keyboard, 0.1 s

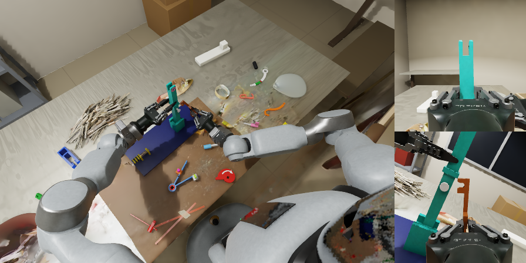R -28 811 511, -59 21 78, 66 -43 62, 9. L -104 712 485, 72 -4 69, 69 0 -72, 28. Camera 960, 0 90 44, 100 0 0

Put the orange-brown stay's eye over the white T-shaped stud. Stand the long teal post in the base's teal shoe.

R> a1 f1 s1 i1 l1 x9 L> x11
